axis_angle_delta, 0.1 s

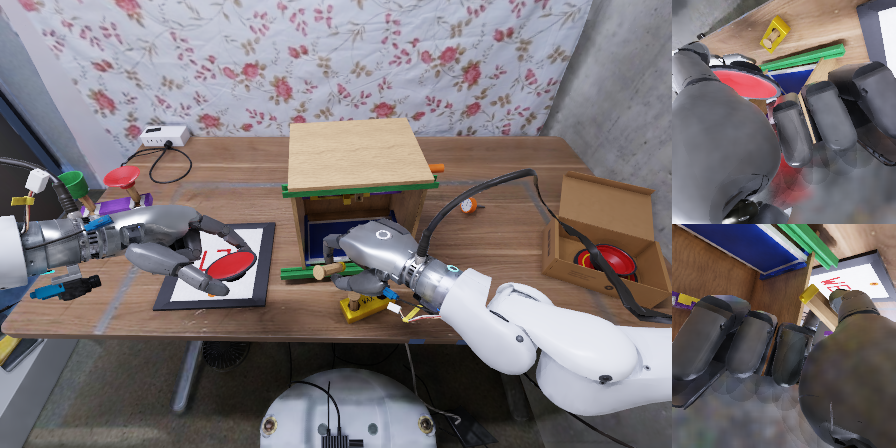R 351 41 155, 26 39 -88, -88 -27 -38, 15, tips -54 -151 226, -54 -174 228, -20 -142 134, -1 -145 130, 17 -145 120. L 287 182 238, -36 -59 -72, 92 -12 -36, 69, tips -85 129 217, -87 215 215, -35 150 115, -16 152 116, 7 157 113. Camera 42 28 609, 68 1 -74, 0 -100 -1

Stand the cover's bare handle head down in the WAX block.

right position: 0.9 -1.5 -0.9; rotation: 0.62 0.68 -0.40 8.9; gripper: 0.0; thumb: 0.0 0.0 0.0
left position: 0.0 0.0 0.0; gripper: 2.6; thumb: 0.0 0.0 0.0
